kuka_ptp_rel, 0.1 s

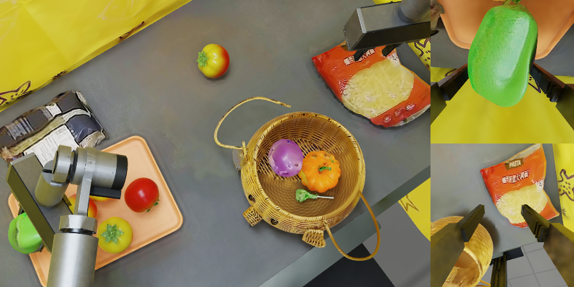R joints 148 -87 -84 -77 -3 131 17, 460 -332 182, 6 2 -100, -40 -91 -4, 49. L joints -141 -94 143 -45 -13 100 53, 560 371 101, 5 46 -89, -100 1 -5, 71. Camera 287 146 1116, 21 -14 -97, -57 -82 0

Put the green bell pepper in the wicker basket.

R: GRIP(49.8)
L: PTP_REL {A1 -0.39, A2 0.10, A3 -0.11, A4 -0.56, A5 -0.18, A6 0.77, A7 0.14}
L: GRIP(44.7)
